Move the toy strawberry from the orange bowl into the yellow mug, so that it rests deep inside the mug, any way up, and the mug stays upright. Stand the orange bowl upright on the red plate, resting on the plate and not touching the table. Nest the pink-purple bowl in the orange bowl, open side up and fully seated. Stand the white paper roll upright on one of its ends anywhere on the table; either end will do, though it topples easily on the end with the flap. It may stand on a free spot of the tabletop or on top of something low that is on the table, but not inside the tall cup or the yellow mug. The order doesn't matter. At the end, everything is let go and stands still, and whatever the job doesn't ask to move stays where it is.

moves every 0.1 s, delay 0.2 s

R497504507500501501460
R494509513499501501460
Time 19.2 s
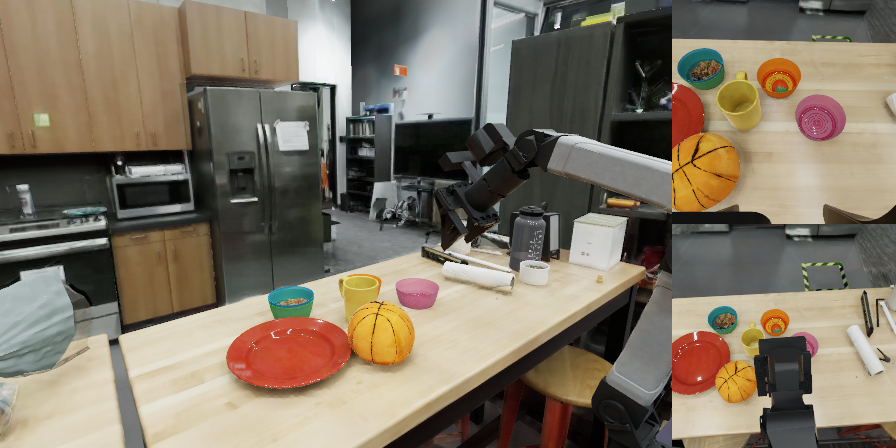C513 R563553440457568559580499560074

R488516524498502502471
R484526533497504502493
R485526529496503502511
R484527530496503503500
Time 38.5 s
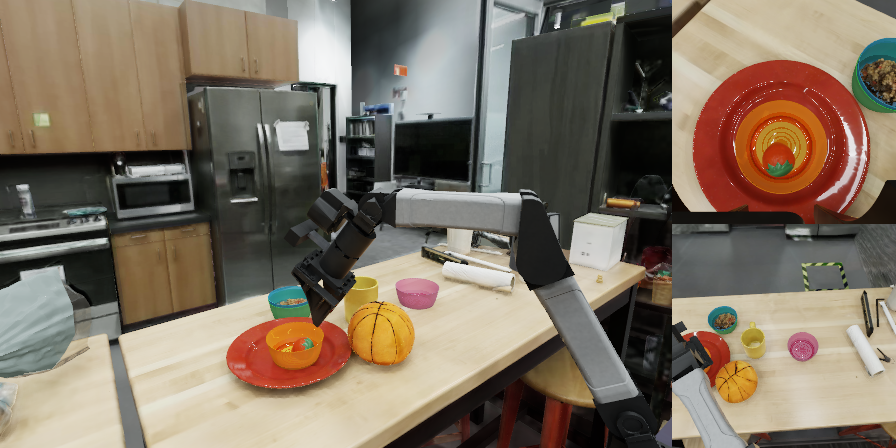C513 R493583419445581521536500593058

R500500499
hold
hold
R495502501498502500500
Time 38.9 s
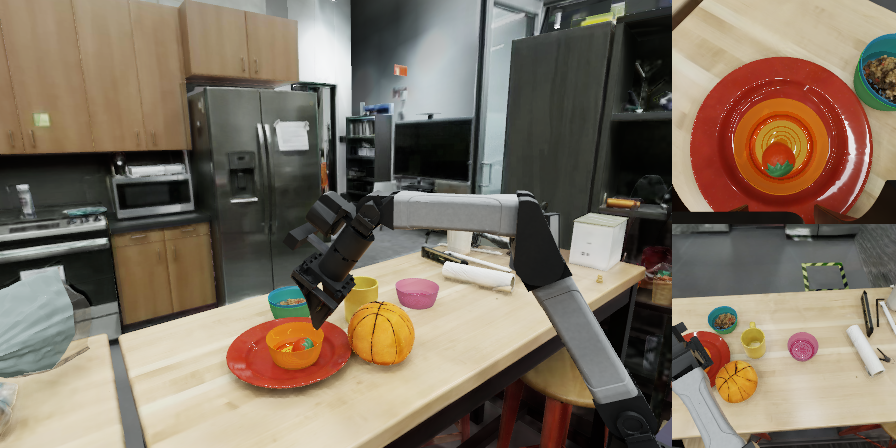C513 R493584419446582521536500593058

R490506503497504500500
R484512505495506500500
R483519506493507500500
R486522506493507499500
R488521505494506499500
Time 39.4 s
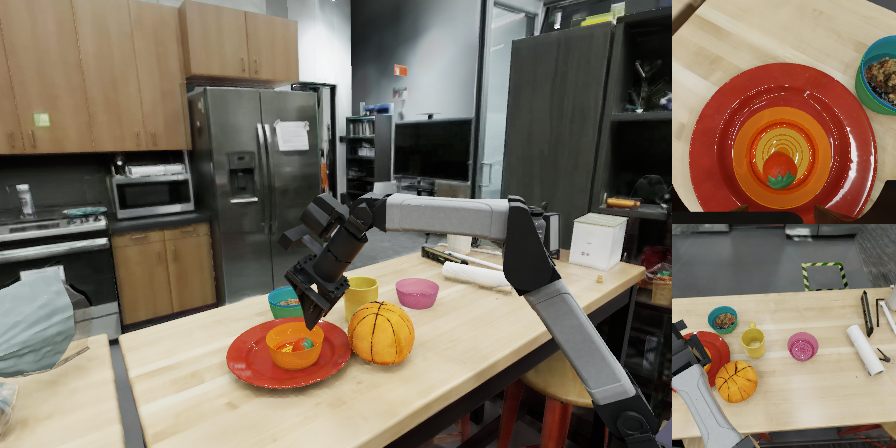C513 R489585420446581521539502592058

R490518503496504500500
R491515503498503500500
R493509503
R492509504
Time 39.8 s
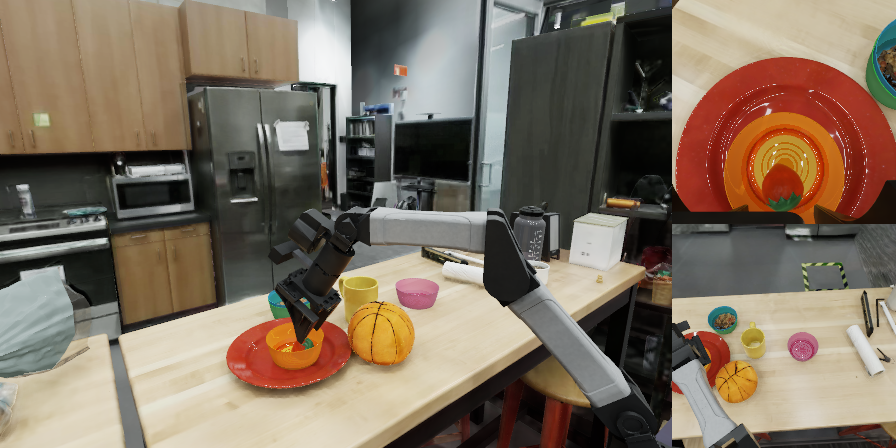C513 R485594421449584520544506589058

R492508505
R491508505500500503500
R492507505500500503500
R493511504
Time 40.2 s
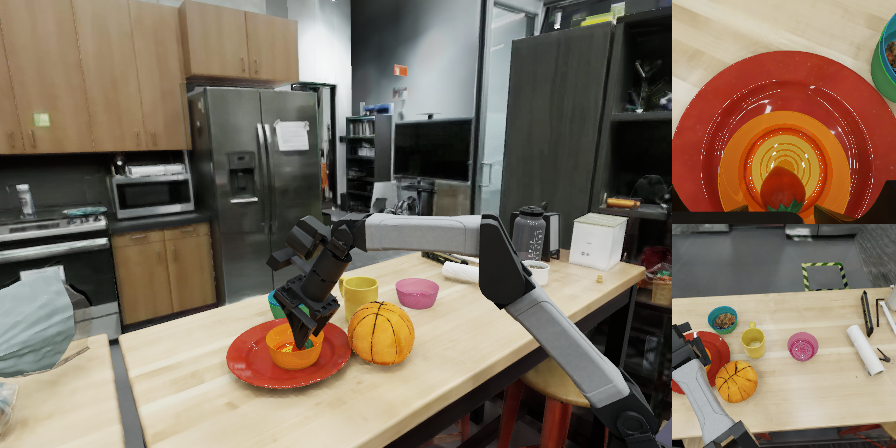C513 R484596421450585519545506589058

R495514502
R496517502
R497517502
R497512503
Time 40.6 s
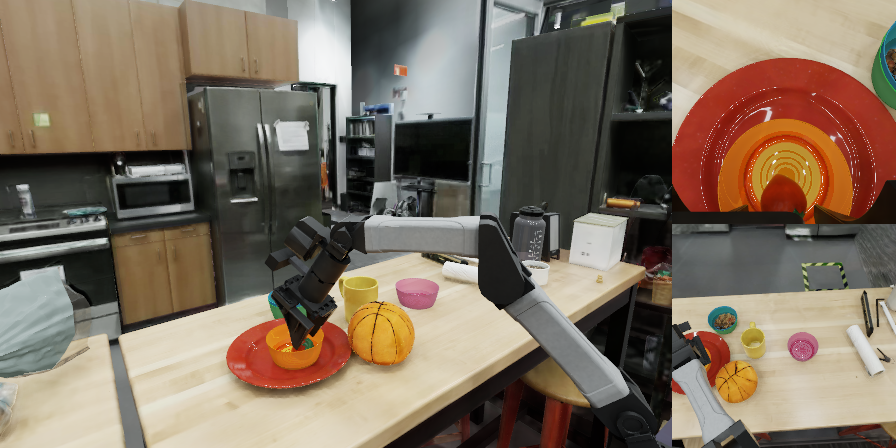C513 R483597422449583520545507589058

R497509503
R497507503
R498507502
R498507502
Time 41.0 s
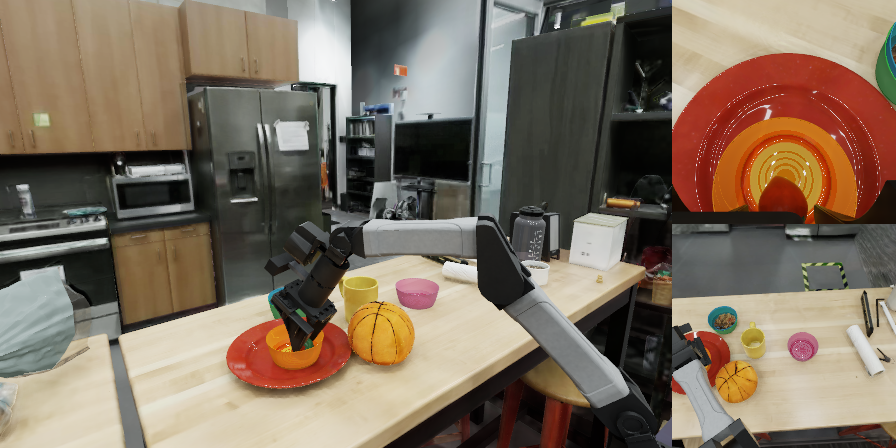C513 R482599422449584520545507589058

R499507502
R499507501
R500505500
R499502500
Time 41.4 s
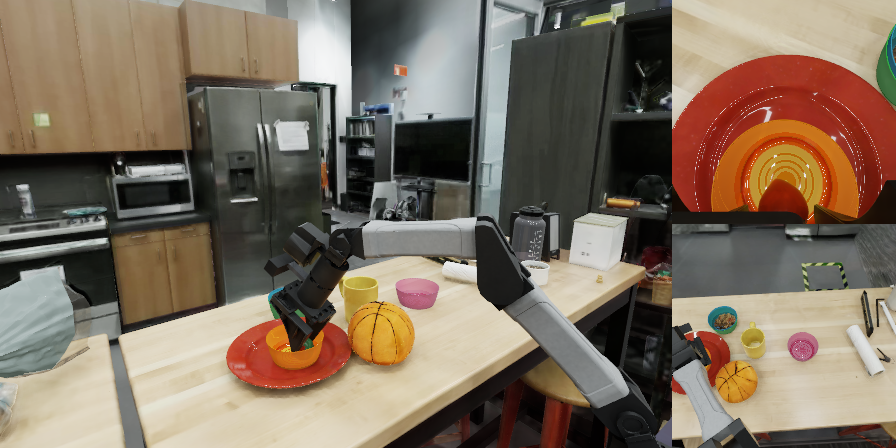C513 R482600422449583520545507589058

hold
hold
hold
hold
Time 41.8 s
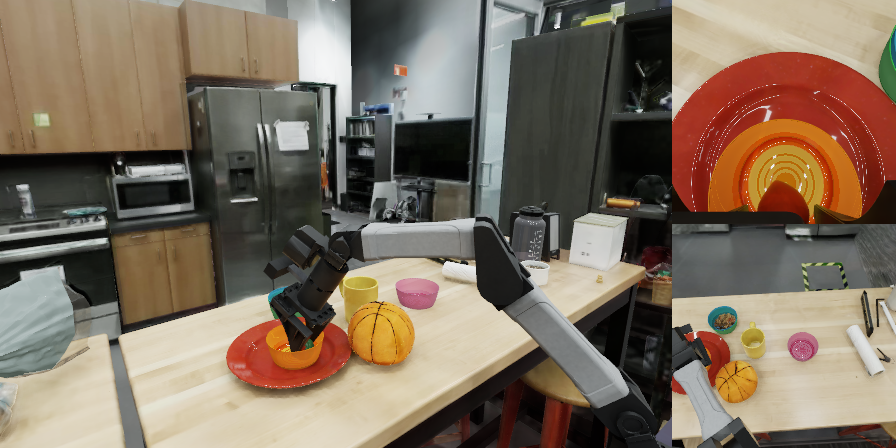C513 R482601422449583520545507589058

hold
R500499500500500500460
R500499500500500500460
R500499500500500500460
R500498500500500500462
R500498500500500500463
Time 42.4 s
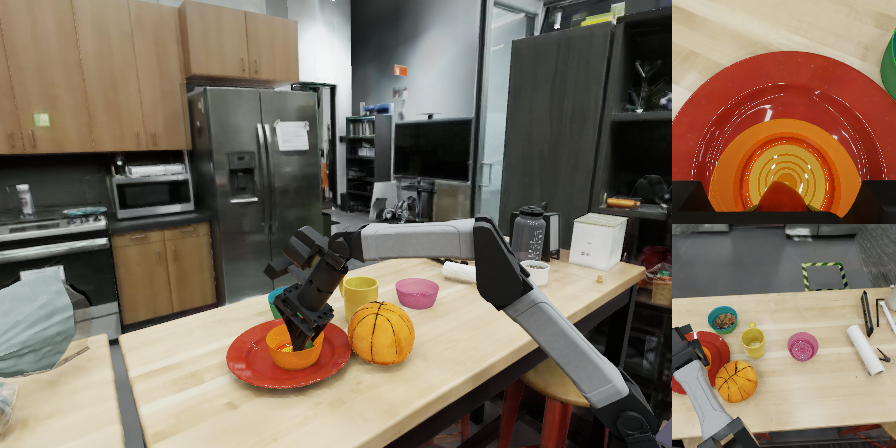C513 R482602422449584520545507589039

R500499500500500500463
R499491501501500502490
R498484502501500503490
R496473503502500505490
R494462504503500506490
R498455509503502507490
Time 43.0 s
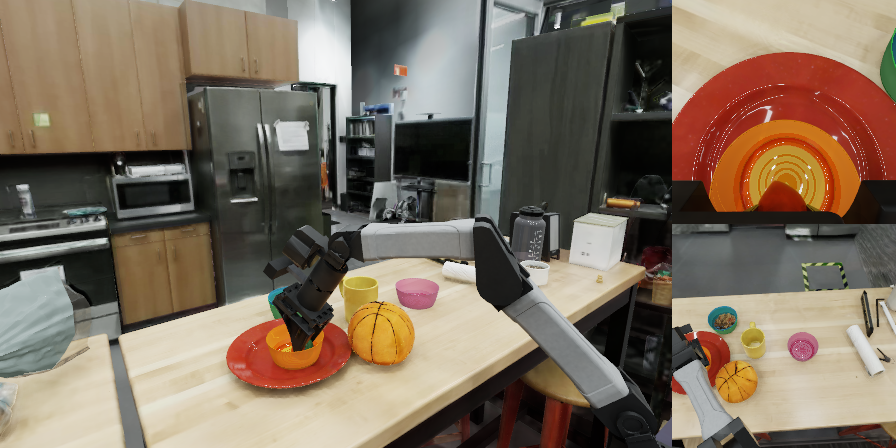C513 R481600422448583520545507589038

R505453512504505505490
R523459522503507502490
R538463531502510499490
R546470535502510497490
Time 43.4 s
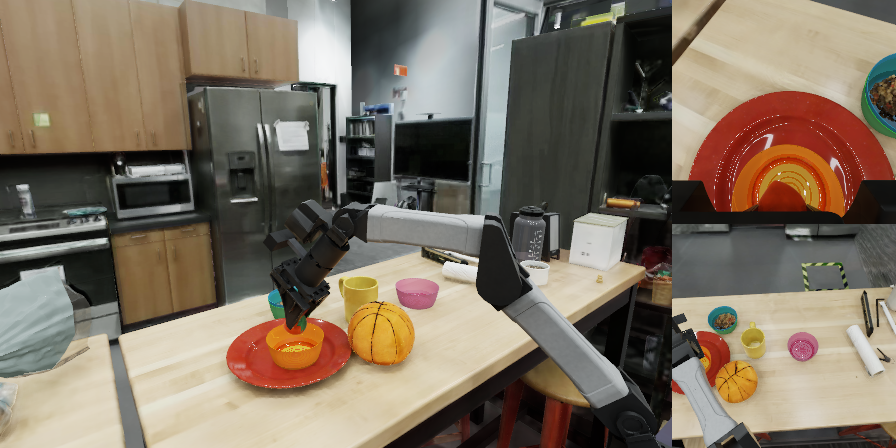C513 R479587424441577523545508589038

R548465534503510498490
R543459528504508500490
R540459523505506501490
R540464523504505500490
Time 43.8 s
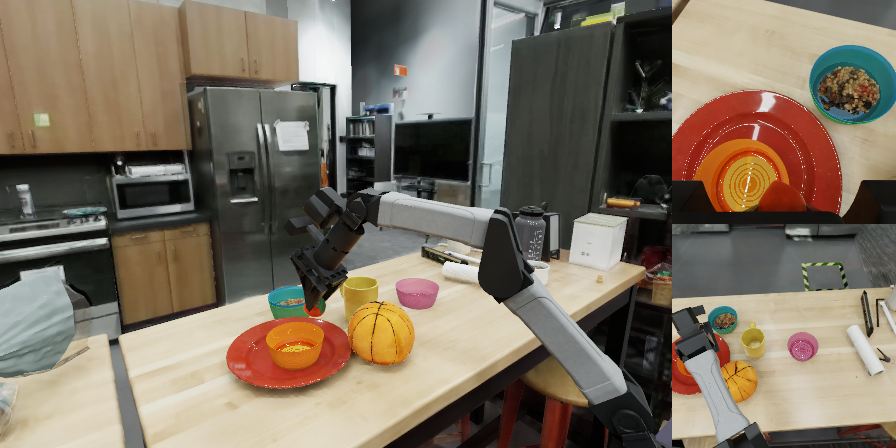C513 R489583436446579528555508583038

R540468523504505499490
R542473525504505498490
R543472526504505498490
R540470523505504499490
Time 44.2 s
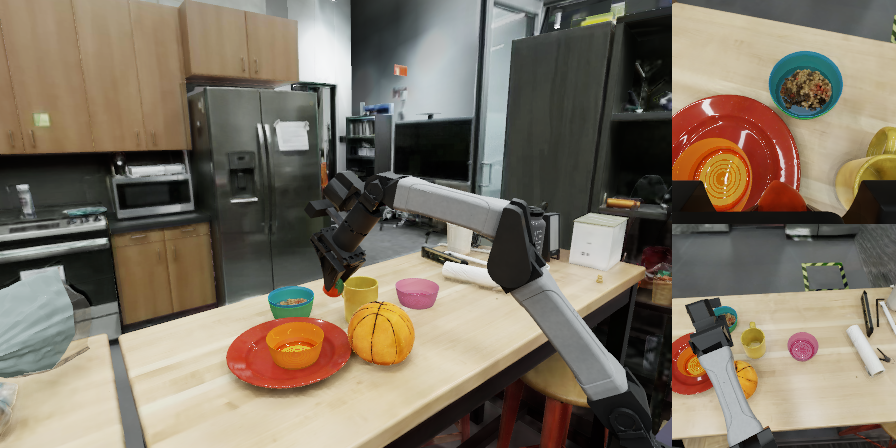C513 R499577444449579533561506579038

R537471521505504500490
R533472517505503500490
R529475514504502500490
R525479510504501500490
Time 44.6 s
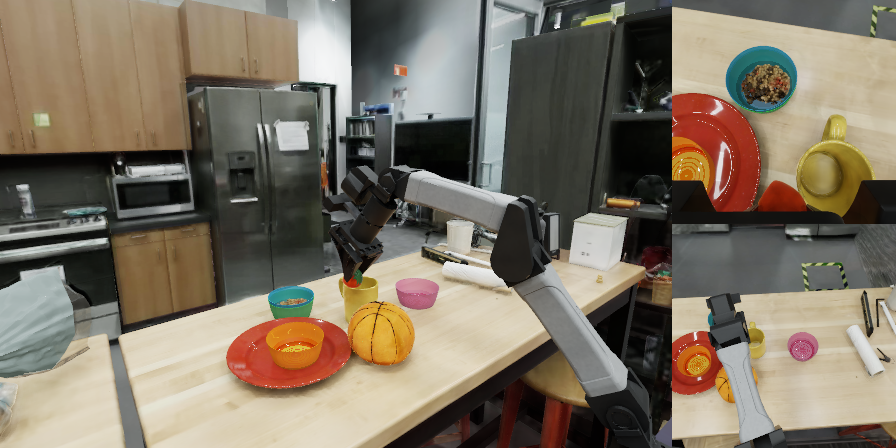C513 R510575453454581537566504575038

R518480505504500500490
R515482503504500500490
R514483502504500500490
R514484503504500500490
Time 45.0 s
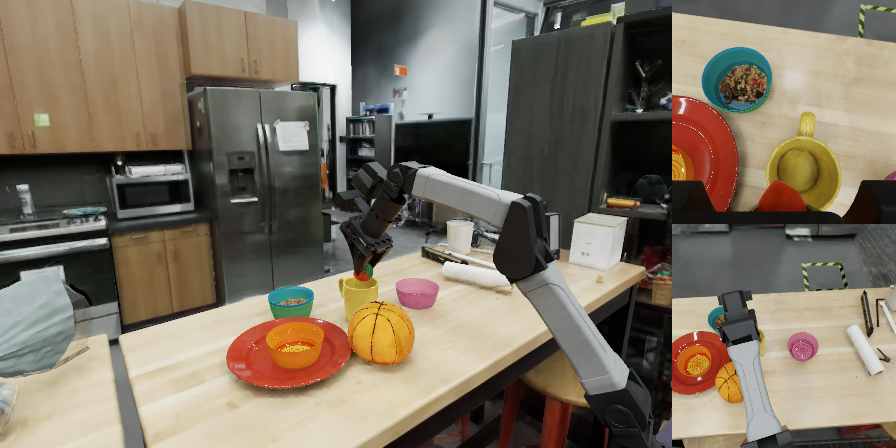C513 R515574458456581539569502573038

R516485504503500500490
R516486504503500500490
R516487504503500500490
R514487502
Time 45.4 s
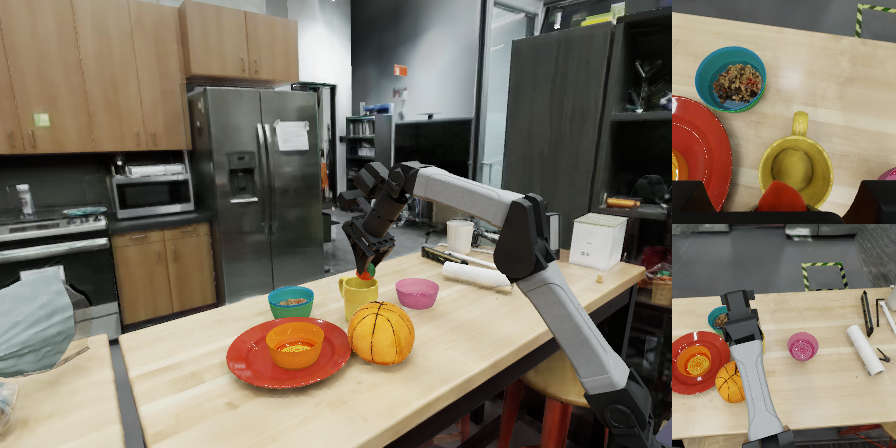C513 R517574459457581539569502572038

R511486500503500501490
R508483499504499502490
R506482498504499502490
R504480499504499502490
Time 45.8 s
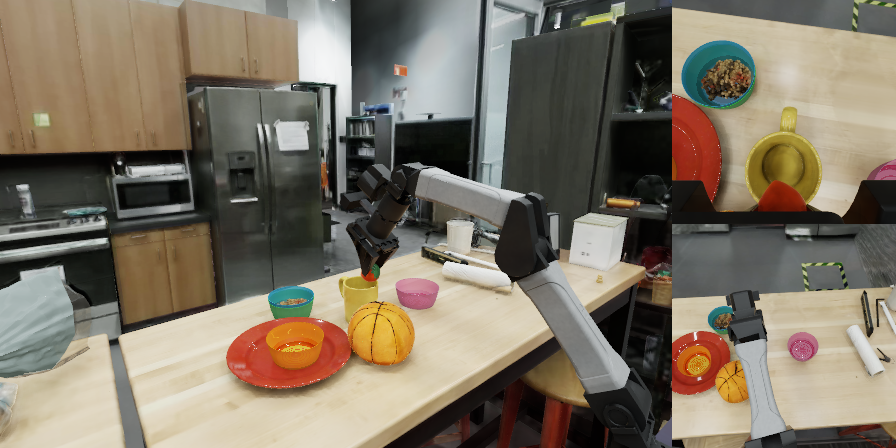C513 R520576461459583539570501571038

R504480499505499503490
R504480499505499503490
R504483499504499502490
R502487501503500502490
